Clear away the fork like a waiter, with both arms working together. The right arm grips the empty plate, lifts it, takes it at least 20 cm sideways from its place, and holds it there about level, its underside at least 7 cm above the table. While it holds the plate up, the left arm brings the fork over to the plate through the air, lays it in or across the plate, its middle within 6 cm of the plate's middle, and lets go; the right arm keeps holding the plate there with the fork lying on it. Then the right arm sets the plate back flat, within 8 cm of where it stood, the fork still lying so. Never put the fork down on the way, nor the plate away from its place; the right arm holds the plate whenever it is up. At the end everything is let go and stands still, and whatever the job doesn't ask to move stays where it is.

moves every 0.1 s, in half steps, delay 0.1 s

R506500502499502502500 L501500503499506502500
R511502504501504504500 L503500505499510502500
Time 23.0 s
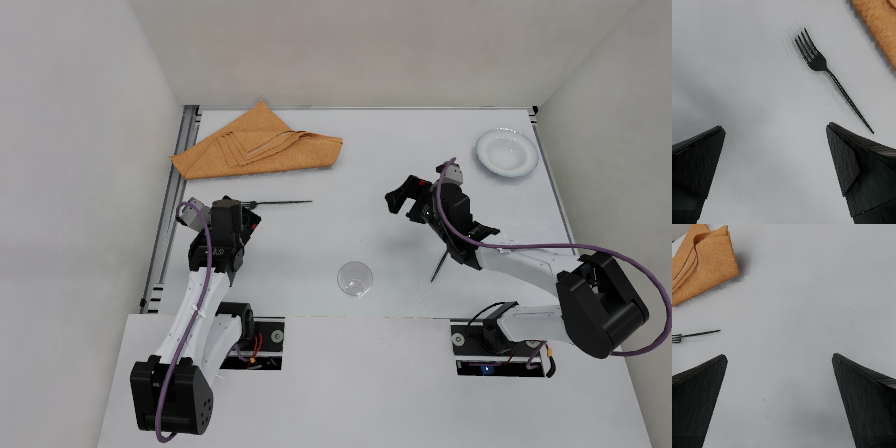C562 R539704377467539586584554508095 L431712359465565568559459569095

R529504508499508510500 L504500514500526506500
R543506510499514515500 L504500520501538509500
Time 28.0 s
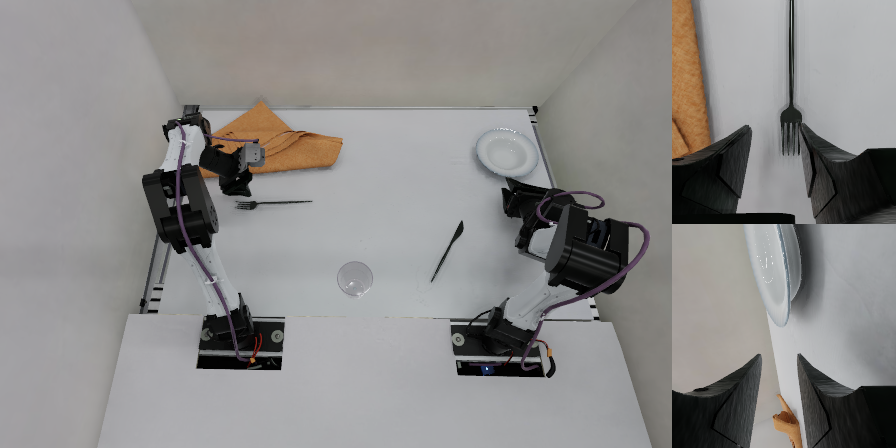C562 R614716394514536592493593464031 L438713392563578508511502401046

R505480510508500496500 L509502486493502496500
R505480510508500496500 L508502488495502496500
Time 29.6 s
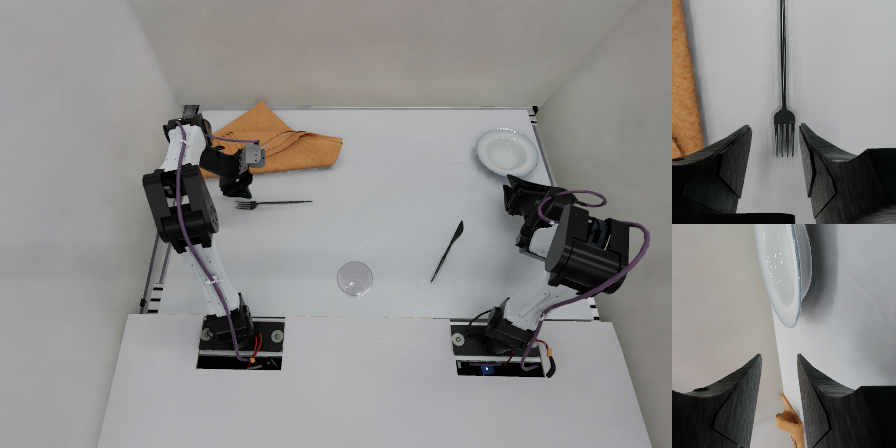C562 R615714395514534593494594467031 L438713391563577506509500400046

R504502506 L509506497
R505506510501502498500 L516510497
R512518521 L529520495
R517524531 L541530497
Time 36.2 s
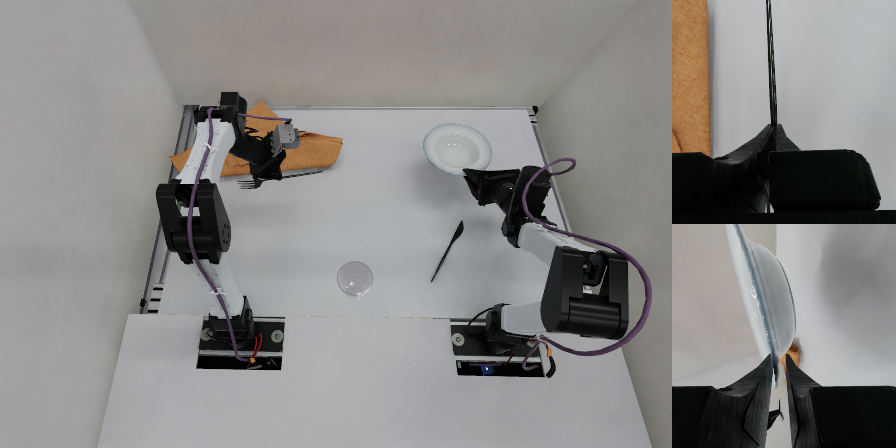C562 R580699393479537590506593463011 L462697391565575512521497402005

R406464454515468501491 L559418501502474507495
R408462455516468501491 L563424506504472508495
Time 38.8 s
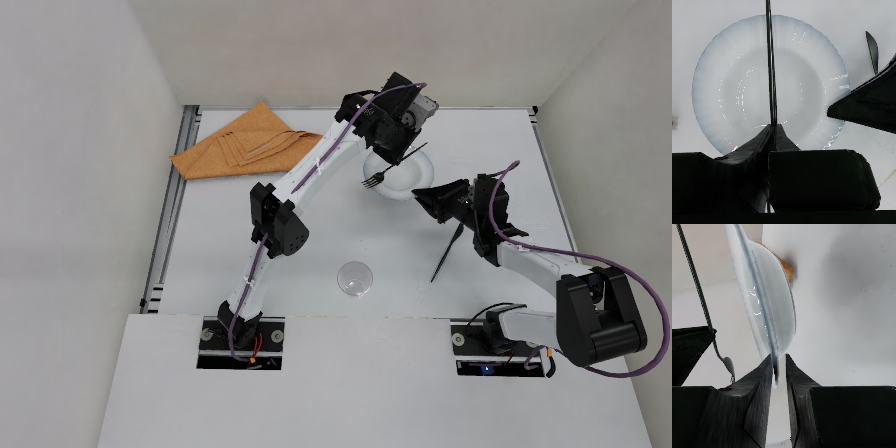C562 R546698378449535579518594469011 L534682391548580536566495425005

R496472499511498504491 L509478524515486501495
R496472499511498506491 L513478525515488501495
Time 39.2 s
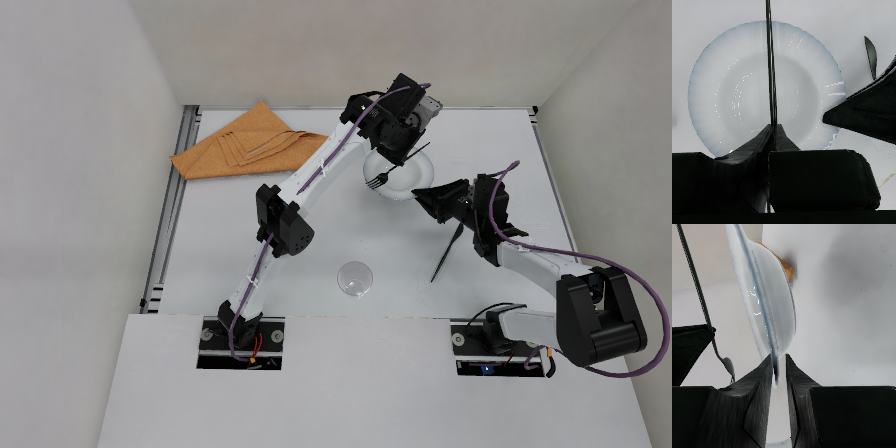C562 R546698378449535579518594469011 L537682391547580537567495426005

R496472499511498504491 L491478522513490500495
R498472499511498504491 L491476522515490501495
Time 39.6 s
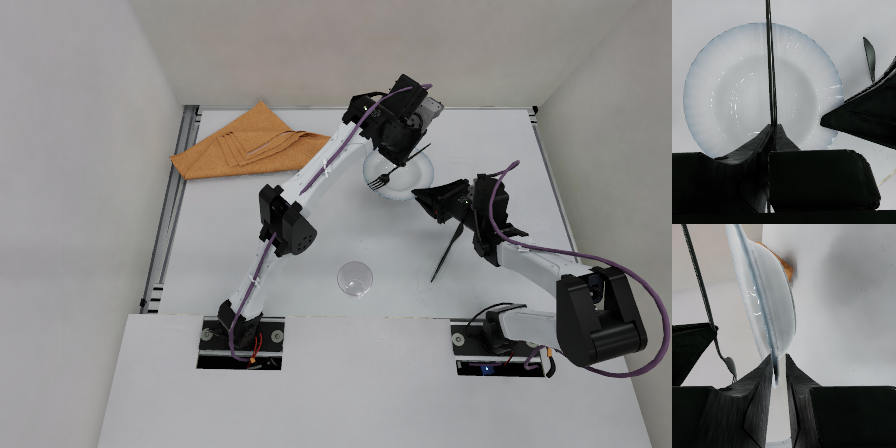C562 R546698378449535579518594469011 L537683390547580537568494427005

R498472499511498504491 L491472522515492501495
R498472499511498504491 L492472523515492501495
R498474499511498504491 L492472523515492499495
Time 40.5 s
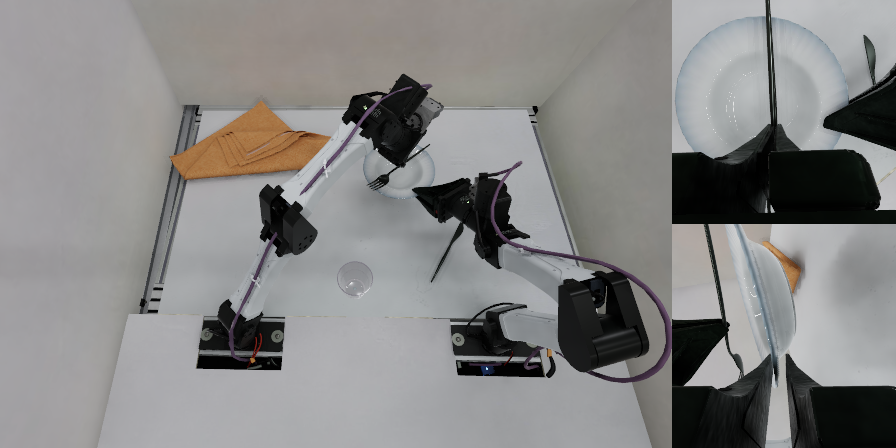C562 R546695377449532580517595473011 L537684390546581536568494427005

R497492501 L496464526518492497495
R497492501 L498462527518492496495
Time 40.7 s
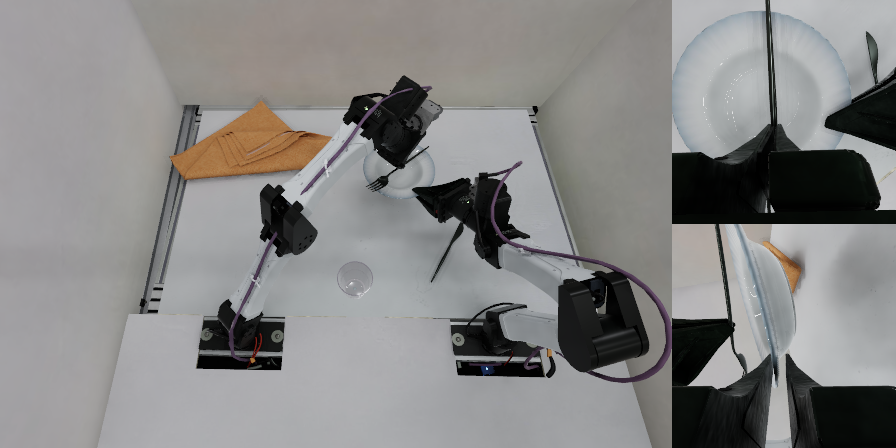C562 R546695377449532580517595473011 L537684390545582535568494427005

R497492501 L498462527518492496495
R497492501 L496462526518492496495
R497492501 L495462528520492496495
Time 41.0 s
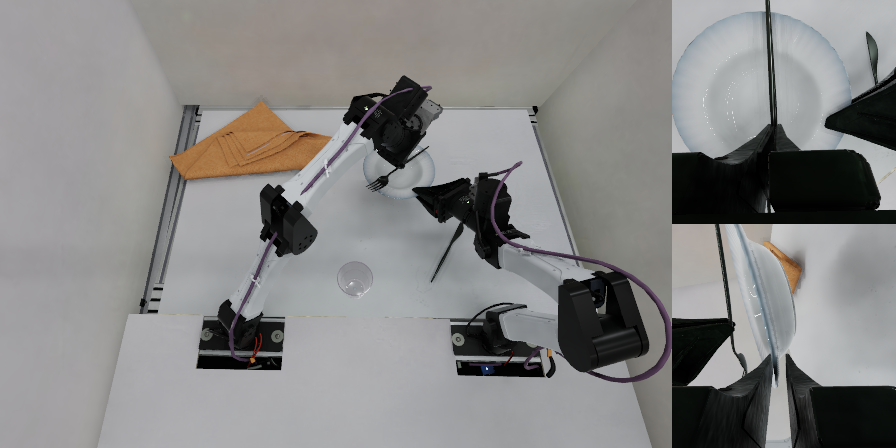C562 R546695377449531580517595474011 L537684390545582536568494427005

R499496502 L495462528520492496495
L495460528520492496495
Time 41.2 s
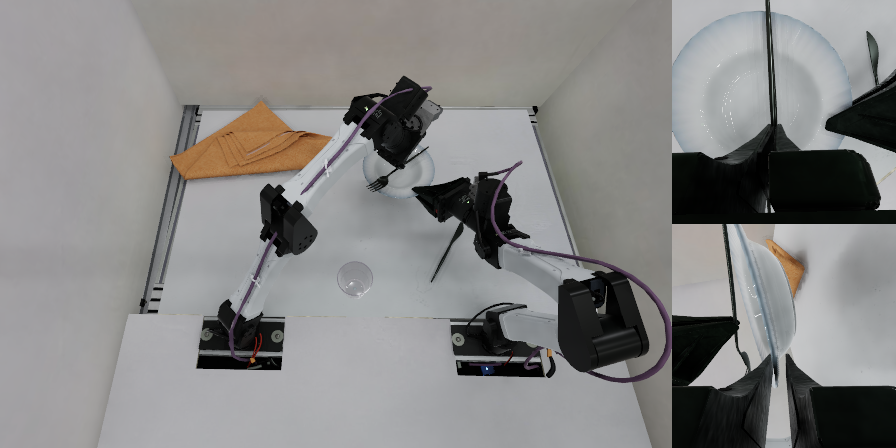C562 R546694377448530580516595474011 L537685390545582535568494427005

R501496504 L494456525520492496495
R501496504 L494454525520492496495
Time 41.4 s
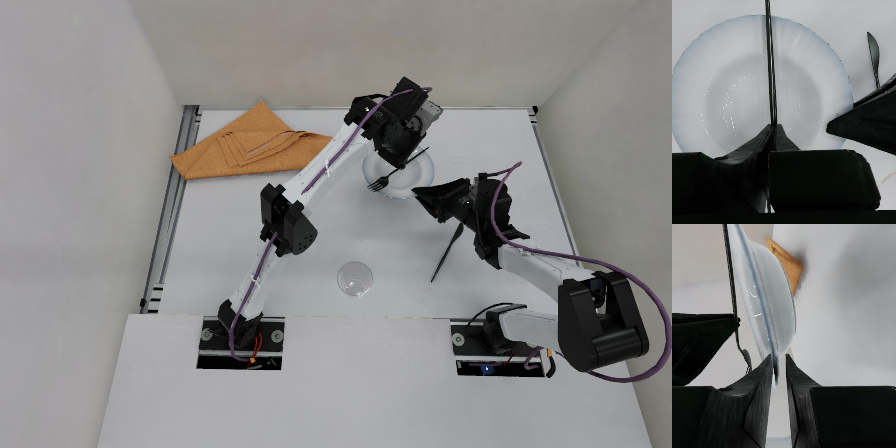C562 R546695377448531580516595474011 L537685390545582535568494427005

R501496504 L494454525520492496495
R501496504 L492458523518492496495
R501496504 L491460520518492496495
R501496504 L487472515518492496495
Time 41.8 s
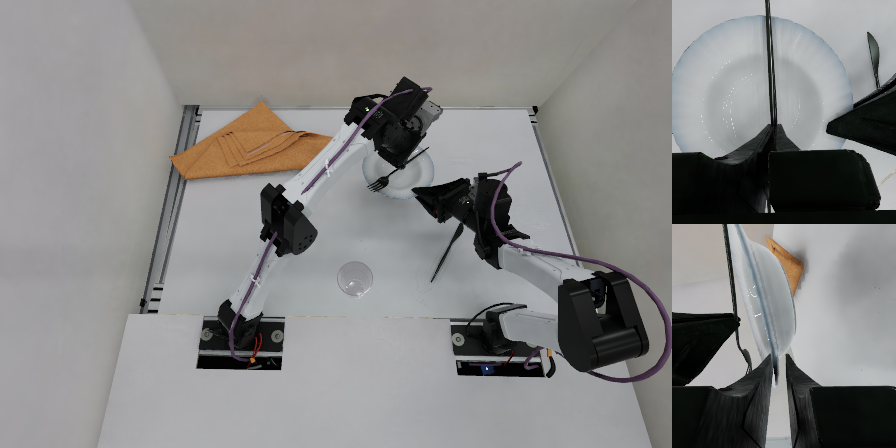C562 R546695377448531579516595474011 L537686390545582535568494427005

R501496504 L480480510518492496495
R502494507 L479486508518492497495
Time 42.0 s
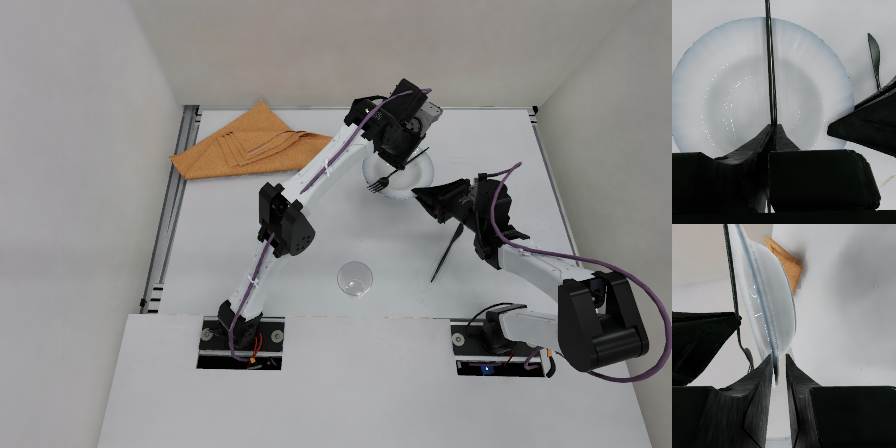C562 R546695377447531579516595473011 L537687390546581536568494427005

R502492507 L480492508518492497495
R503492509 L486496516517492499495
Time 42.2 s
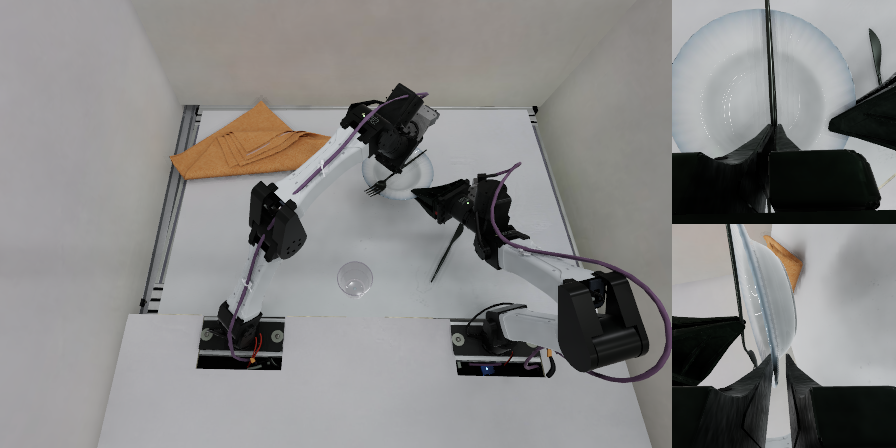C562 R545695376447531579516595473011 L536687389547581537568494427005

R503492509 L486500516515492501495
R503490509 L488496517514492503495
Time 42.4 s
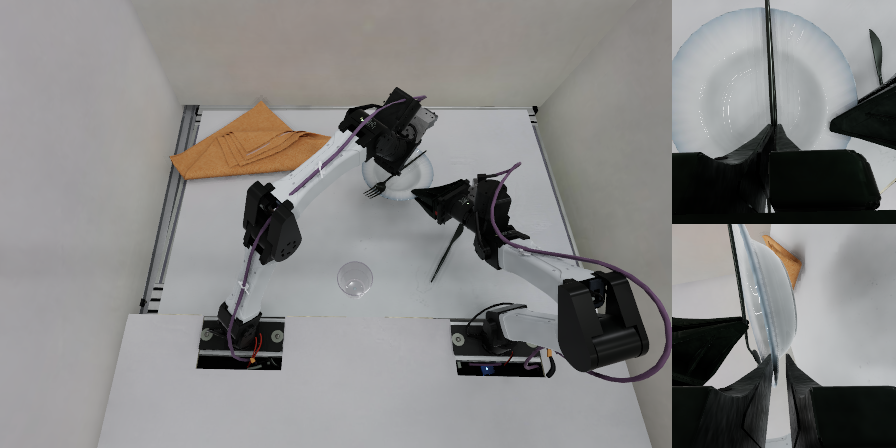C562 R545695376447532579516595472011 L535689388548579538568494427005

R503488509 L486494516514492503495
R503484509506502500491 L486488516514492503495
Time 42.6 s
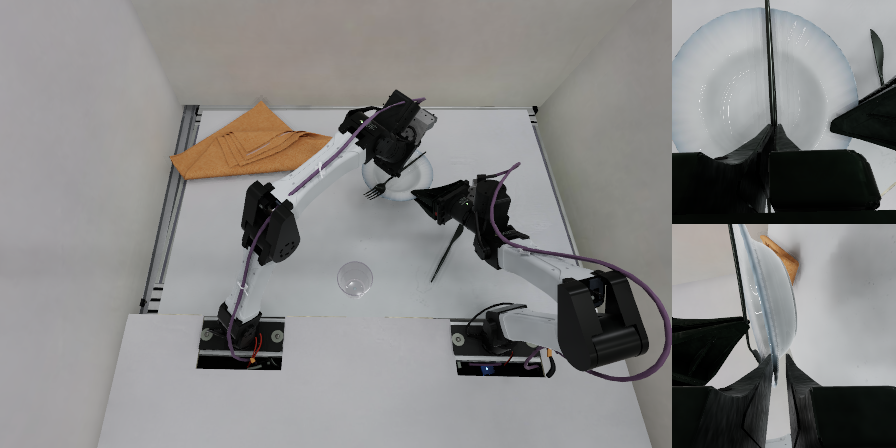C562 R545696376447533578516594471011 L535690388548579538568494427005

R503480511508502501491 L486484516512492502495
R501478511508502501491 L485482518511492504522
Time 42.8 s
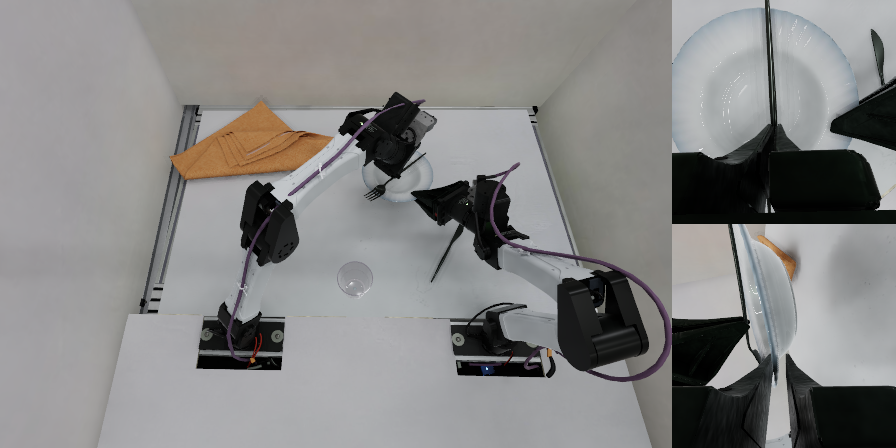C562 R546697376447533578517594471011 L536690388548579538568494427005

R501478511508502503491 L485480518511492504522
R501478511508502503491 L485480518511492504519
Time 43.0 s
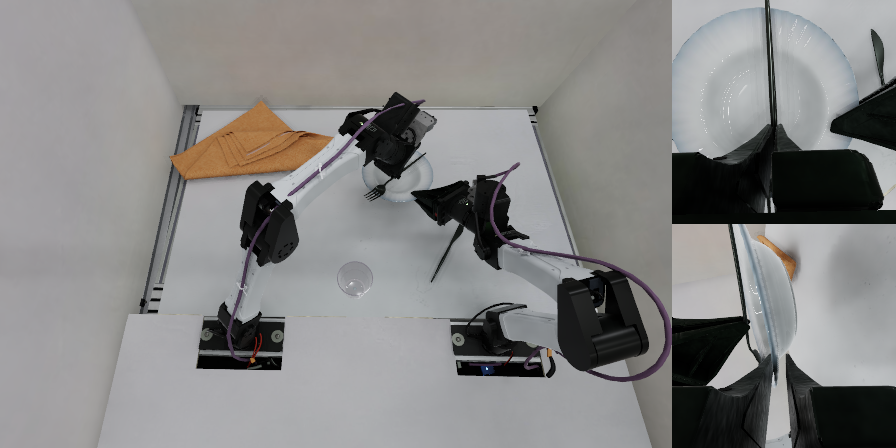C562 R546697376447533578517594472011 L535691388548579538568494427015

R503482511506502502491 L487480521514492503500
R501486509 L489478522514492503500
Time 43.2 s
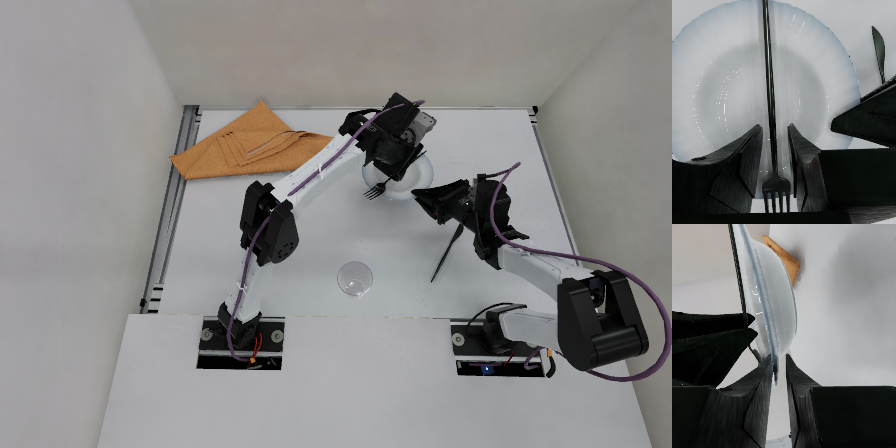C562 R545696376447531579517595473011 L535691388547580537568494427026

R502488507 L489478522514492503500
R502490507 L491474522515492501500
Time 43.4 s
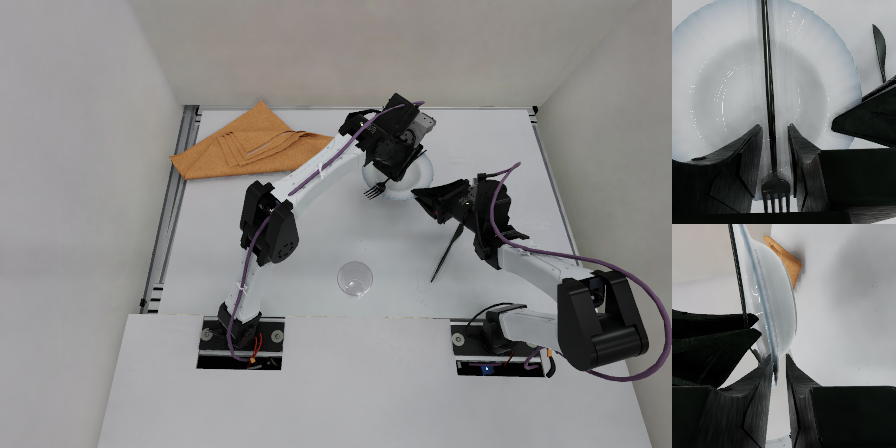C562 R545695376447531579517595474011 L535691388547580537568494427026

R502490507 L489464522515492501500
R502490507 L485454518515492501500
R500490506 L476426509515492501500
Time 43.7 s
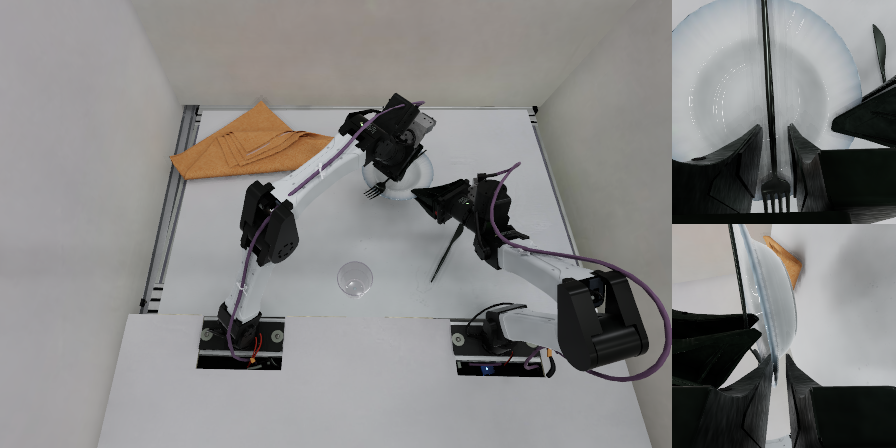C562 R545695376447531579517595474011 L535691387547580537568494427026

R502490507 L470398503517492499500
R502490507 L459376491517492499500
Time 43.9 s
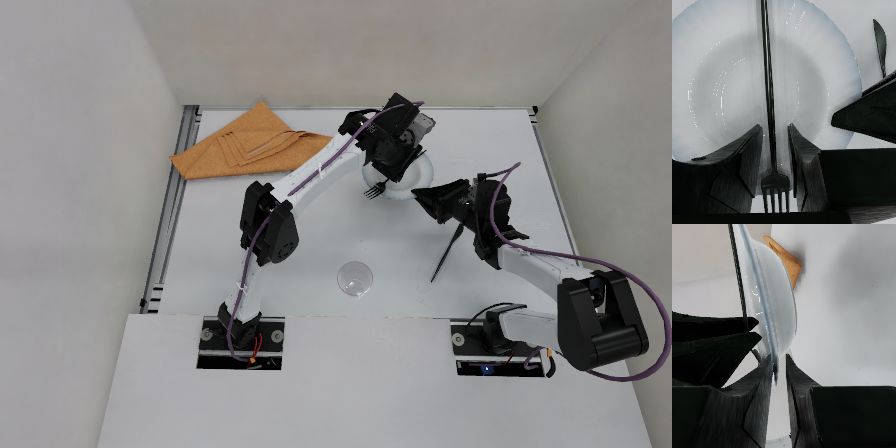C562 R545695376447531579517595474011 L534690387546581536568494427026

R502490507 L446370480517492499500
R500490506 L438376471517492499500
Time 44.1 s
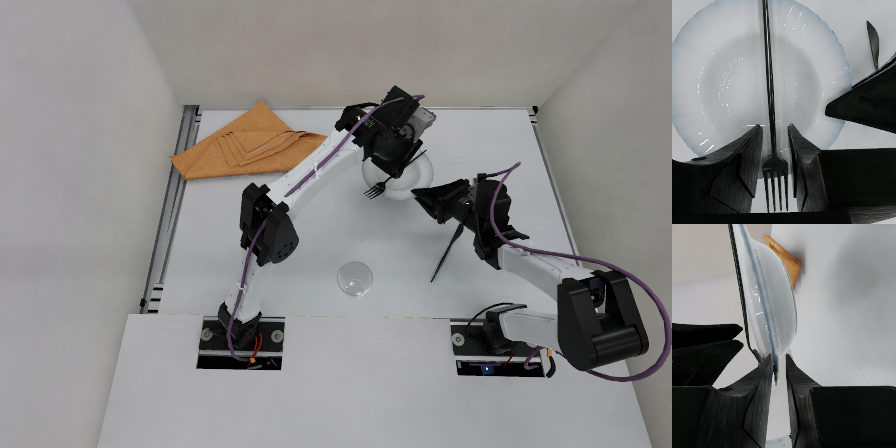C562 R545695376447531579517595474011 L533684385546581536568494427026

R500490506 L435382466517492499500
R502490507 L445400475517492499500
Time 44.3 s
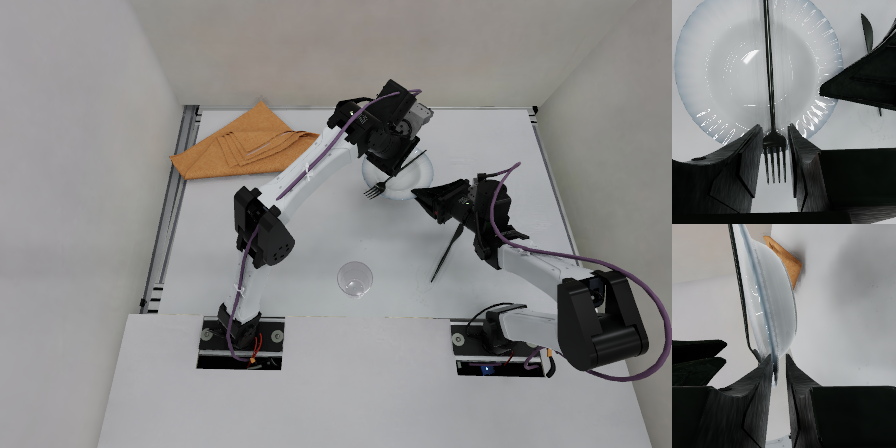C562 R545695376447531579517595474011 L529678382546581537568494427026

R502490507 L456422487515492499500
R502490507 L470444501515492501500
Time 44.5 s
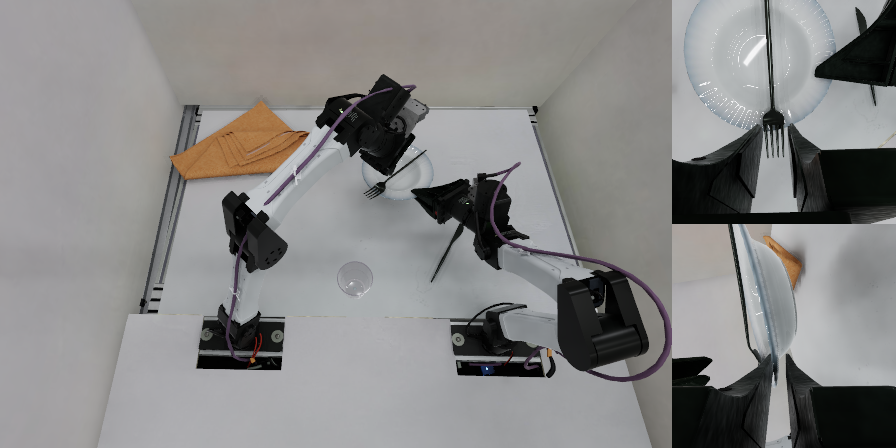C562 R545695376447531579517595474011 L526673379547580537568494427026

R500490506 L479456508515492501500
R502490507 L483458513517492499500
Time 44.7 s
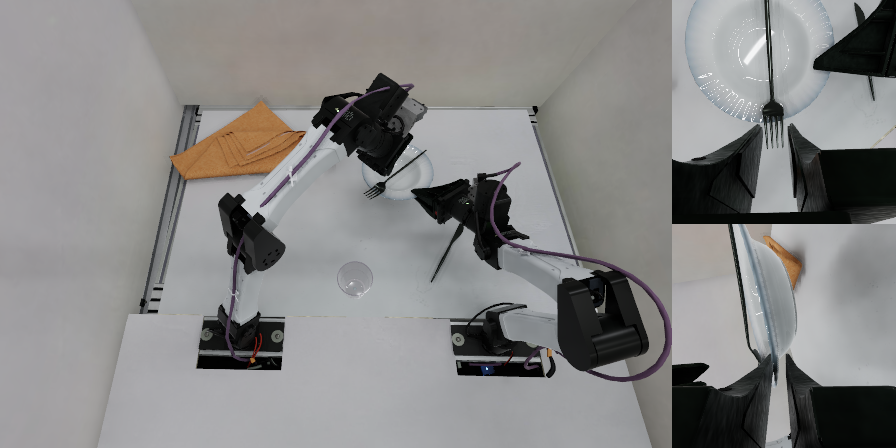C562 R545695376447531579517595474011 L525672378546581536568494427026

R502490507 L486456516518492497500
R502490507 L488456517518492497500
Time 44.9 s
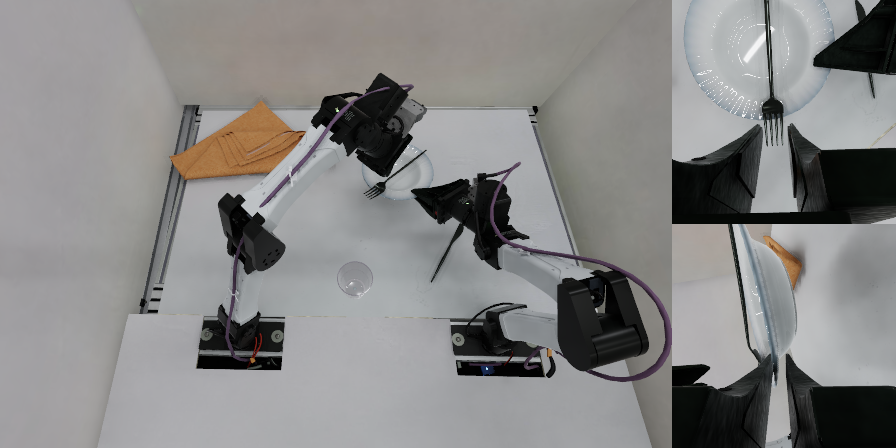C562 R545695376447531579517595474011 L525672378546581536568494427026

R502490507 L488456517518492497500
R502490507 L488456517518492497500
R502490507 L488456517518492497500
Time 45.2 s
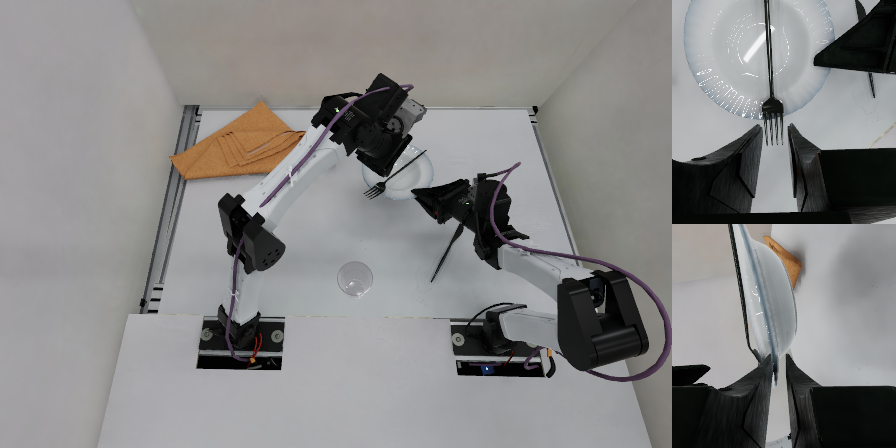C562 R545695376447531579517595474011 L524672377546581536568494427026

R500490506 L488456517518492496500
R500490506 L491460516516494497500
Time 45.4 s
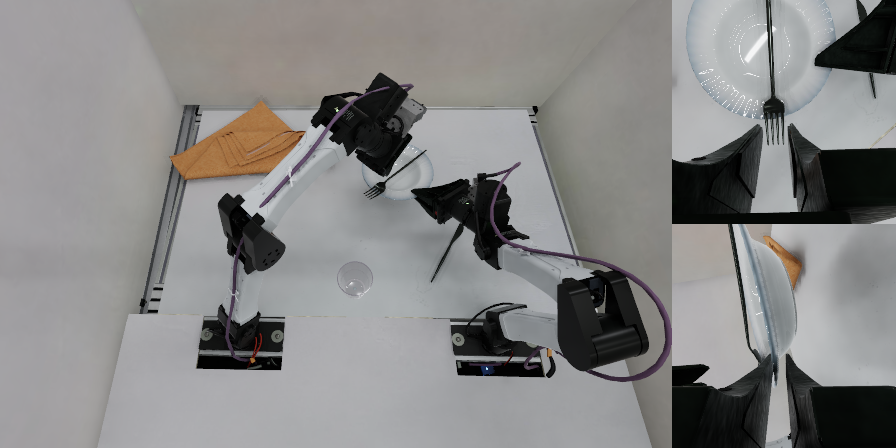C562 R545695376447531579517595474011 L524671378545581537568495427026

R500490506 L491466514514494496500
R500490506 L491468514514494496500
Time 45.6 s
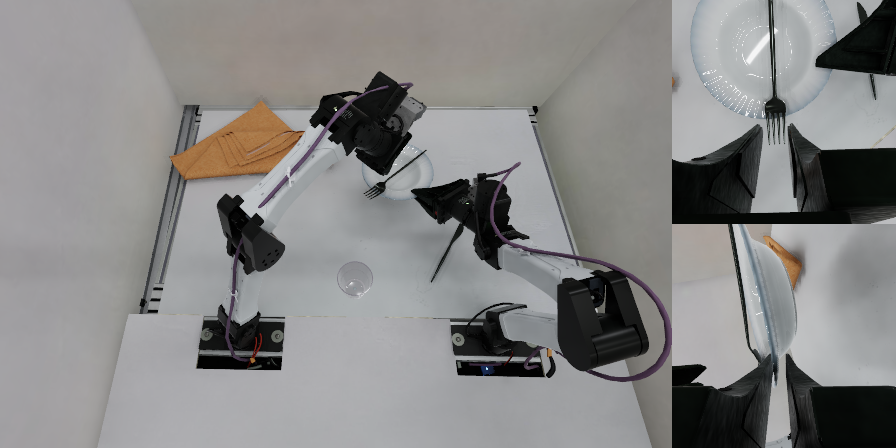C562 R545695376447531579517595474011 L524671378545581538569495427026

R500490506 L491468514513494498500
R500490506 L491468514513494498500
R500490506 L491468514514494496500
R500492506 L491470514513494498500
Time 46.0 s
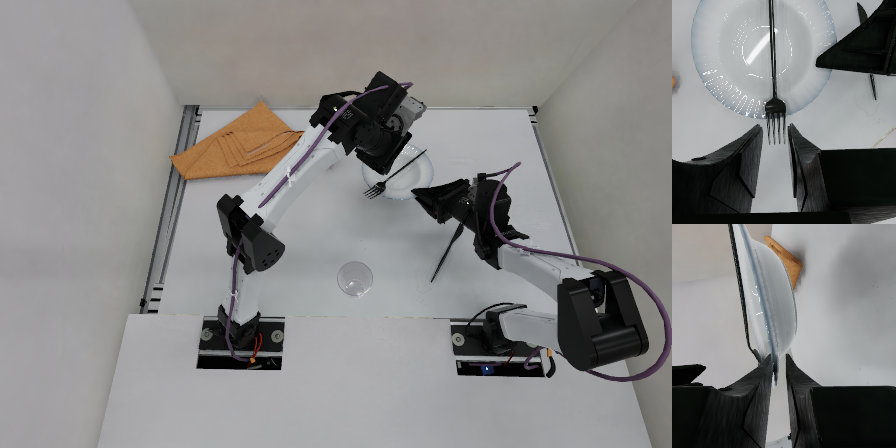C562 R545695377447531579516595474011 L524670378545581538569496427026

R501496504 L492470512513494498500
L492470512513494498500
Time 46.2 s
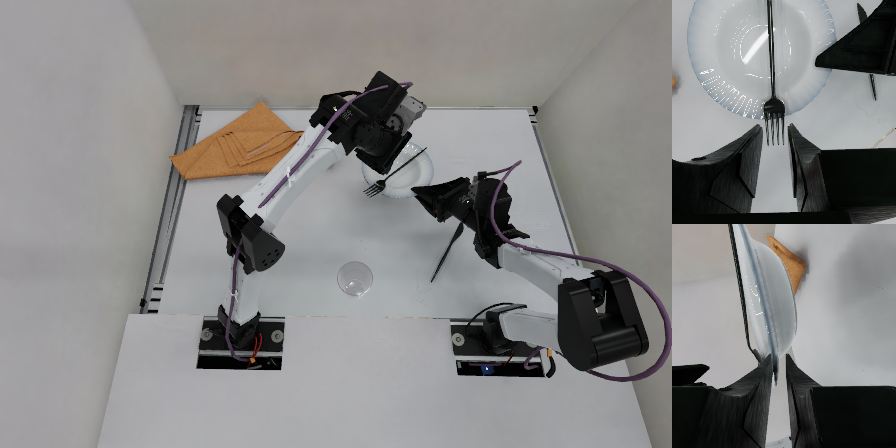C562 R545694377447530579516595475011 L524670378545581538569496427026

R502504501 L492470512513496498500
R502504501 L492470512513496498500
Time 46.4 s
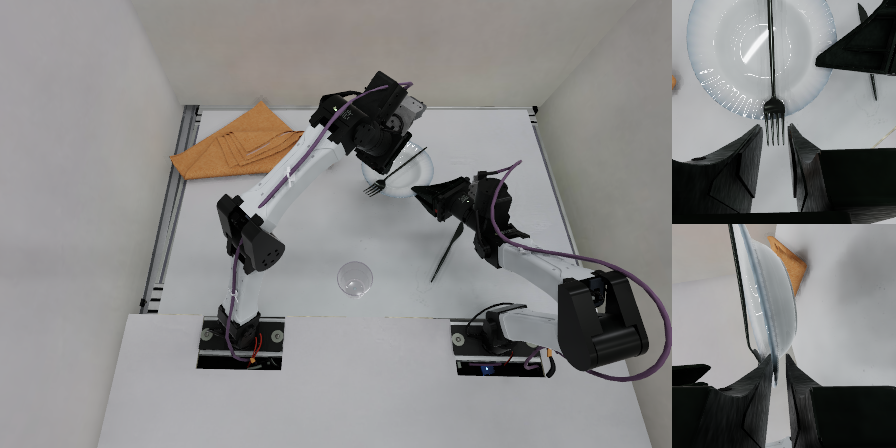C562 R545694377447530579516596475011 L524670378545581538569496428026

R502504501 L492470512513496498500
R502504501 L492470512513496498500
R502504501 L492470512513496498500
L492470512513496498500
L492472510511496497500
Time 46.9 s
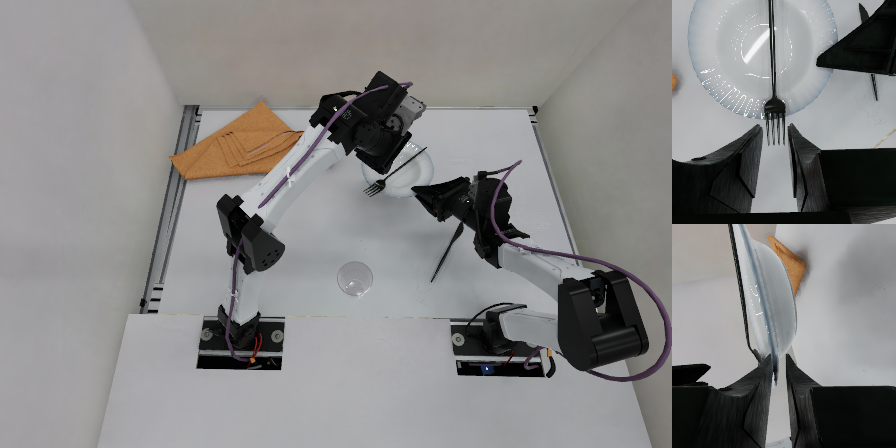C562 R545694377447530579516596475011 L524670378545580539569497428026

L497474509510496495500
L499480508508498496500
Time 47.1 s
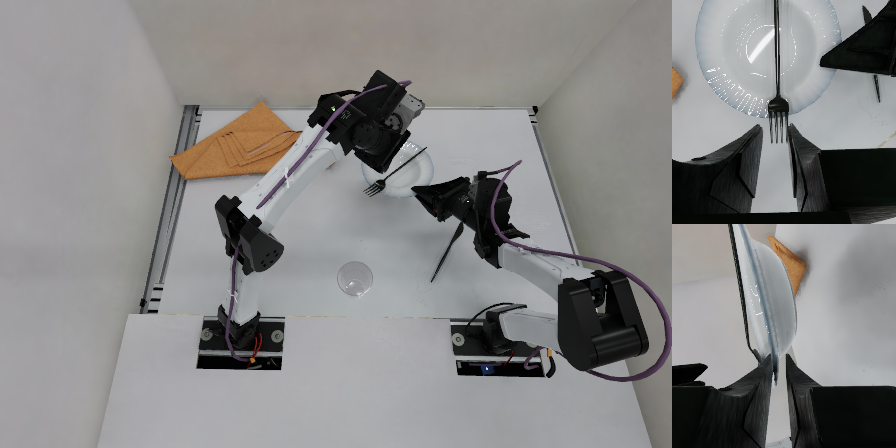C562 R545694377447530579516596475011 L523669379544580541570498429026

L502488507505500497500
L504494508
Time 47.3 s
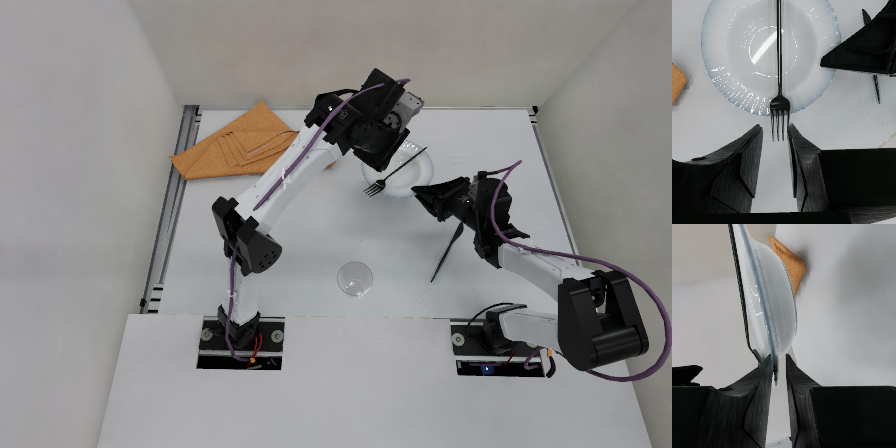C562 R545694377447530579516596475011 L522667379545579542570499429026

L506498508
L504498508
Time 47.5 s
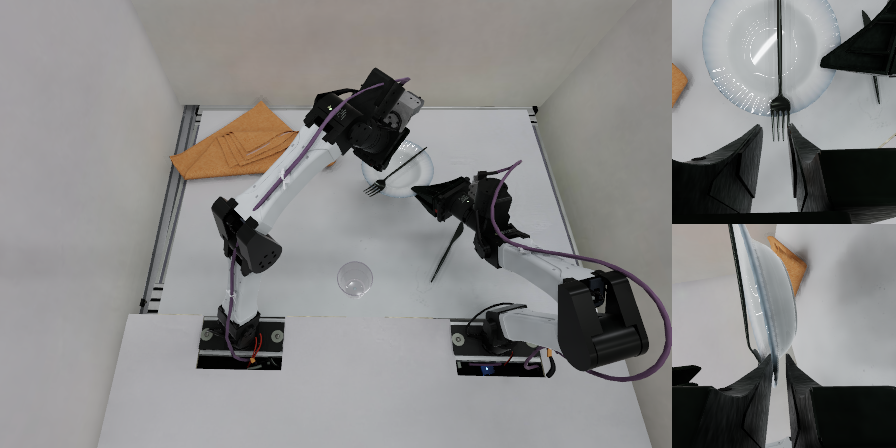C562 R545694377447530579516596475011 L522667379545578543570499429026

L504498508
R508504503498502499491 L504498508
R515502507498504499491 L504500508
R535504516498512499491 L504500508
R551504523498516499491 L504500508
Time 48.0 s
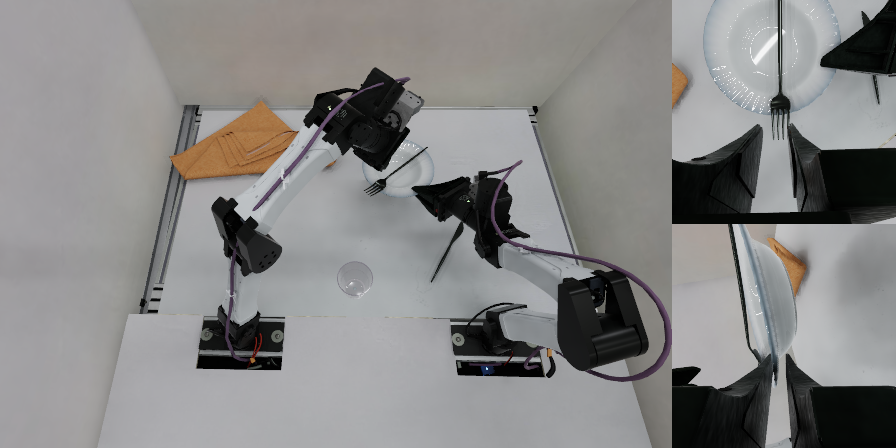C562 R546694378448530580516595475011 L522667379545578543570499429026

R570504530498522499491 L504500508
R581504535498524499491 L504500508
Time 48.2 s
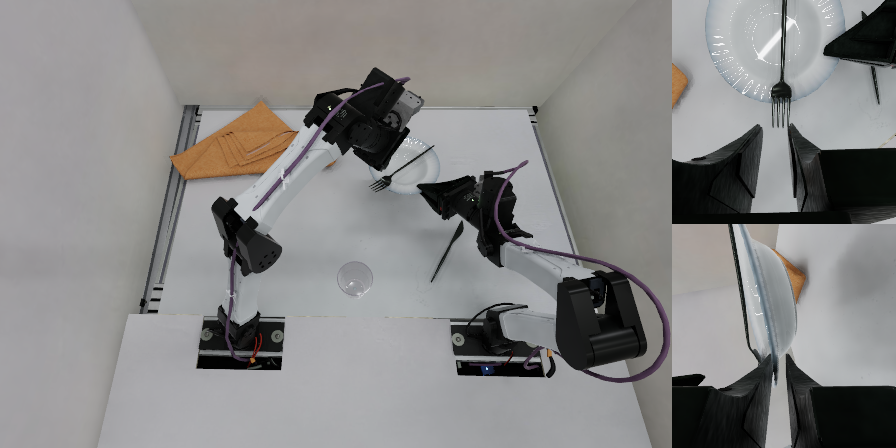C562 R550694380452530582515595474011 L522667379545578543570499429026

R570504530498522499491 L504500508
R570504530500520500491 L504502506
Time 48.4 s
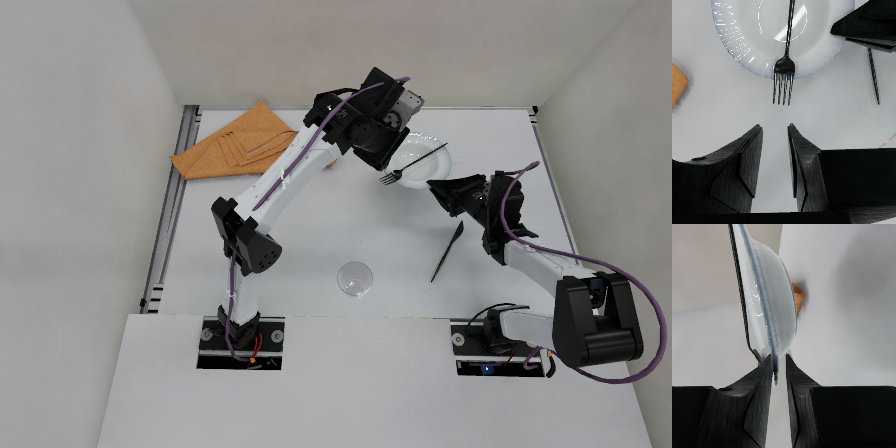C562 R557694383459530586513595472011 L523666379545578543570499429026

R570502532500520500491 L504502506
R578500537502522501491 L504504506
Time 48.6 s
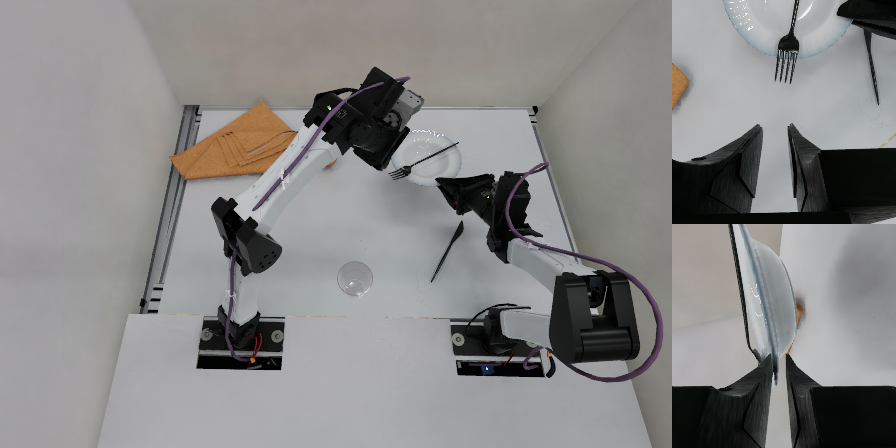C562 R563695385464532588511595470011 L523666379545578543570499429026

R585494541504526499491 L504504506
R584490540506526500491 L504504506
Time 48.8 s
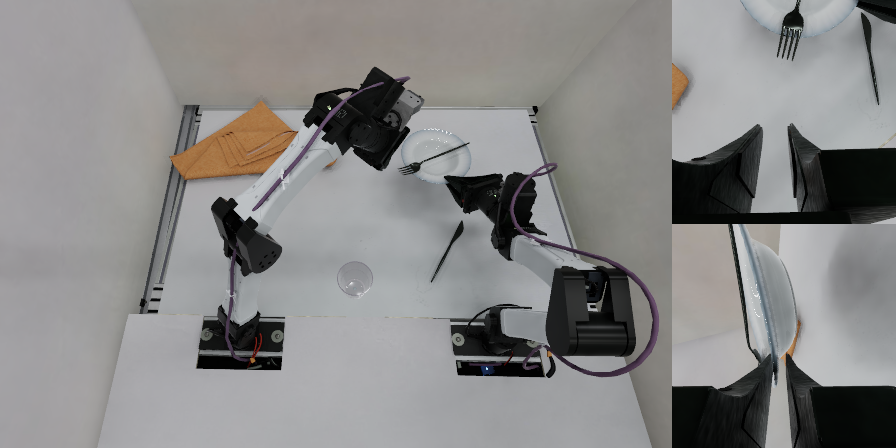C562 R570697388470533590509594468011 L523666379545578543570499429026

R581488542506524500491 L504504506
R583488542506526500491 L504504506
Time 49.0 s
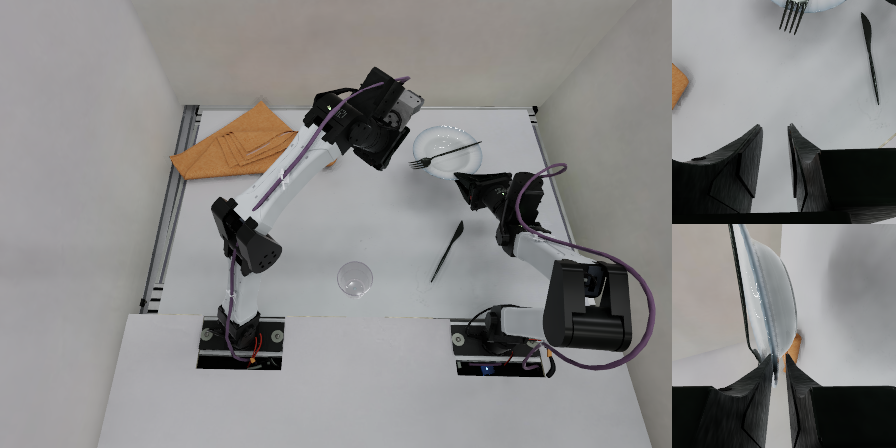C562 R576697390476533591507594467011 L523666379545578543570499429026

R587492544507528498491 L504504506
R587492542507528498491 L504504506
